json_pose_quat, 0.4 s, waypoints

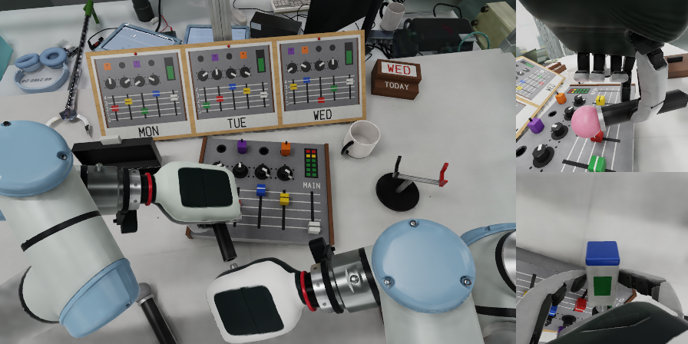R 195 22 163, 34 10 -94, -25 97 1, 31, tips 27 105 205, 30 150 206, 11 102 144, -14 105 142, -31 108 141. L 352 65 168, -2 -1 -100, 26 -97 0, 30, tips -29 98 211, -32 141 212, -14 98 148, 10 103 143, 26 109 141. Camera 157 -4 779, 46 -5 -89, -12 -99 0
{"right": {"position": [0.195, 0.022, 0.163], "rotation": [0.175, -0.124, 0.976, 0.028], "gripper": 0.031, "thumb": [0.027, 0.105, 0.205], "index": [0.030, 0.150, 0.206], "middle": [0.011, 0.102, 0.144], "ring": [-0.014, 0.105, 0.142], "little": [-0.031, 0.108, 0.141]}, "left": {"position": [0.352, 0.065, 0.168], "rotation": [0.002, 0.992, 0.129, -0.010], "gripper": 0.030, "thumb": [-0.029, 0.098, 0.211], "index": [-0.032, 0.141, 0.212], "middle": [-0.014, 0.098, 0.148], "ring": [0.010, 0.103, 0.143], "little": [0.026, 0.109, 0.141]}}

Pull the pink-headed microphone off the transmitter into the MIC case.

{"right": {"position": [0.187, 0.021, 0.163], "rotation": [0.175, -0.125, 0.976, 0.029], "gripper": 0.000, "index": [0.029, 0.149, 0.206]}, "left": {"rotation": [0.003, 0.992, 0.128, -0.010], "gripper": 0.000, "thumb": [-0.030, 0.097, 0.211]}}
